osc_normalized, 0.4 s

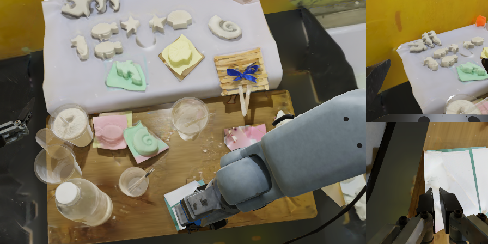R 218 -25 41, -10 24 -97, 92 40 0, 9. L 424 342 274, 93 -23 -27, -25 -97 -2, 101. Camera 131 -4 910, 34 2 -94, 1 -100 -1

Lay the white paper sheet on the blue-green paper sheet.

[-0.005, -0.007, -0.074, 0.000, 0.000, 0.000, 1.00, 0.000, 0.000, 0.000, 0.000, 0.000, 0.000, -1.00]
